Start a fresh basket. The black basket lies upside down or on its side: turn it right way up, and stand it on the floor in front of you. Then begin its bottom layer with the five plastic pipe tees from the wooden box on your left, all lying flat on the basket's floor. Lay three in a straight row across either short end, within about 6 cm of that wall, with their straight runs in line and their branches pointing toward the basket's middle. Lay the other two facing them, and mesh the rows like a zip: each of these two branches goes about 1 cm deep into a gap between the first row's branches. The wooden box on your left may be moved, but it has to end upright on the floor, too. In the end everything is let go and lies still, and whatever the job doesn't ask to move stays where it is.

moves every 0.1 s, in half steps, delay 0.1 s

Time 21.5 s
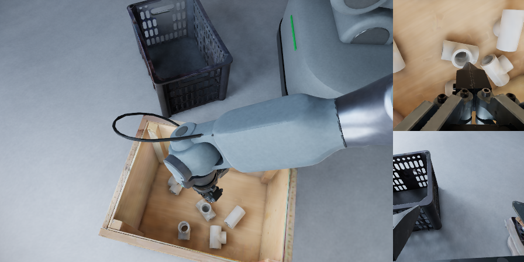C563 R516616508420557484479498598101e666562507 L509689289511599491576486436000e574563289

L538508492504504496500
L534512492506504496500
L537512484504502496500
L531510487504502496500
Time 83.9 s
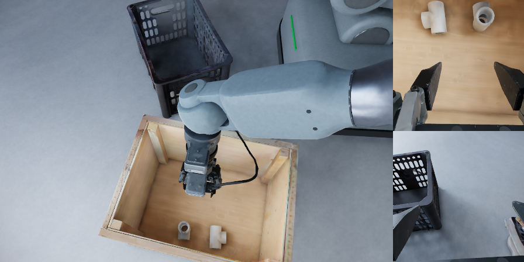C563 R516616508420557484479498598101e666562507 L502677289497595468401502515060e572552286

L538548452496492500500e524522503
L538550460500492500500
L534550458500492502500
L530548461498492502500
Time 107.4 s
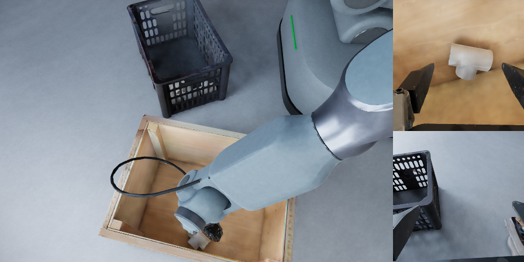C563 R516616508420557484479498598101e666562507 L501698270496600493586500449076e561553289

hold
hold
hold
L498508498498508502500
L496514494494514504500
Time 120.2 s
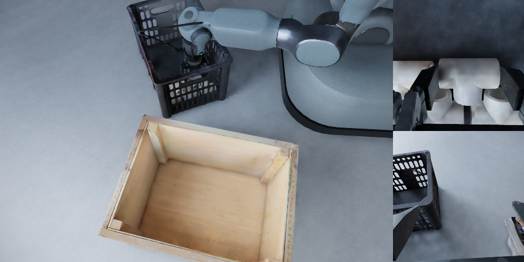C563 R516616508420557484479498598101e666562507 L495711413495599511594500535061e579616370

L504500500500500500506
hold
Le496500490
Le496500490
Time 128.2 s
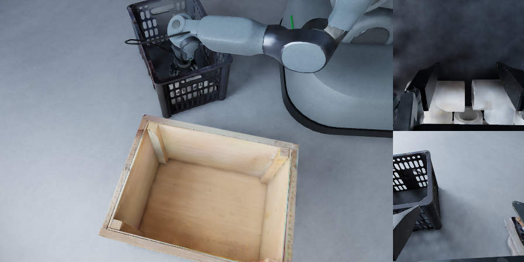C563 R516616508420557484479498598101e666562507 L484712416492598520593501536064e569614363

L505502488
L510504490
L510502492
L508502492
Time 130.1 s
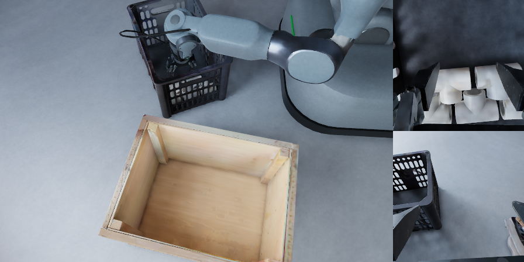C563 R516616508420557484479498598101e666562507 L483698414491595530597501524064e571613354

L486402507511506520505
L500382510513498523519
L508378496513490527516
L515382485513484529521
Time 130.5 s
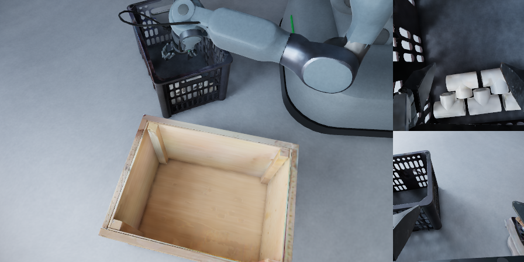C563 R516616508420557484479498598101e666562507 L482679414479590539597513522077e579613347

L520382491513484527513
L516400499507480518508
L510416510500478510500
L505448514500488506500e522506533
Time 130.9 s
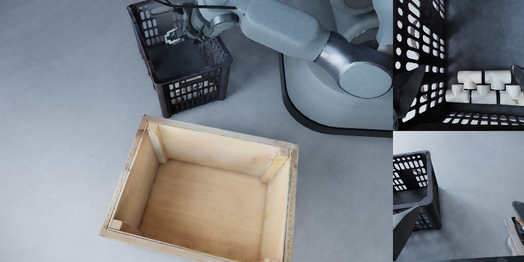C563 R516616508420557484479498598101e666562507 L484660411461584539590525536093e594612344

L503478512e513506525
L500498502
hold
hold
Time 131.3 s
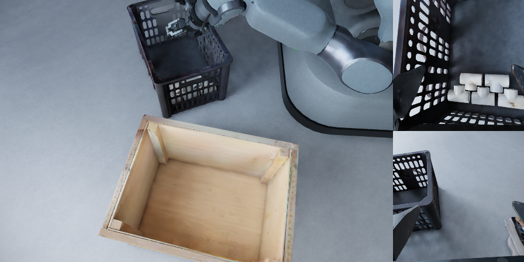C563 R516616508420557484479498598101e666562507 L485655413459583538588526539093e596613348

hold
hold
hold
hold
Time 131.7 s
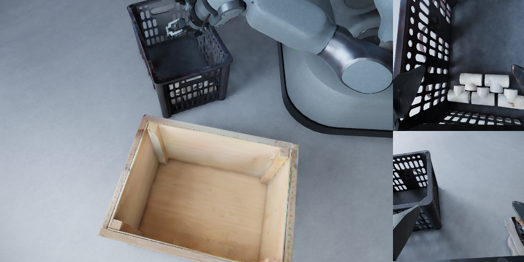C563 R516616508420557484479498598101e666562507 L485655413459583538588526539093e596613348

hold
hold
hold
hold
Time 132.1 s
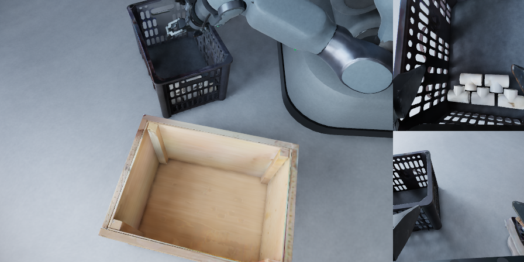C563 R516616508420557484479498598101e666562507 L485655413459583538588526539093e596613348

hold
hold
hold
hold
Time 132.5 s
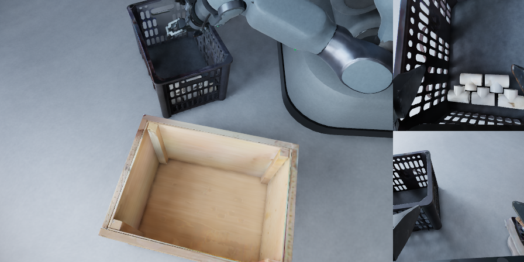C563 R516616508420557484479498598101e666562507 L485655413459583538588526539093e596613348

done
